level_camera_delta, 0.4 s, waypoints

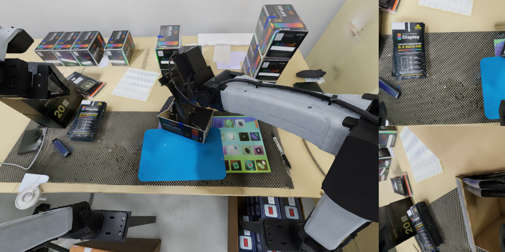R -76 401 362, -57 65 51, 48 76 -43, 98. L -347 251 251, 3 88 47, 100 -1 -4, 98. Camera 563, -3 86 51, 100 3 0

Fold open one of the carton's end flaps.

R474502514497501497501 L500500500
